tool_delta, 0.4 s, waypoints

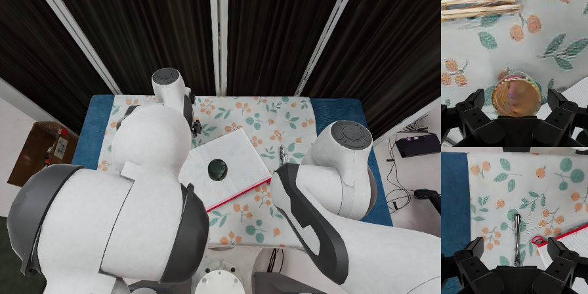R 240 704 176, 4 100 -4, -100 3 -2, 85. L -151 811 410, -2 100 0, 99 1 -15, 85. Camera 864, -1 92 40, 100 1 0

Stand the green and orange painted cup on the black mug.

R506502441496496498501 L501501498499500501501
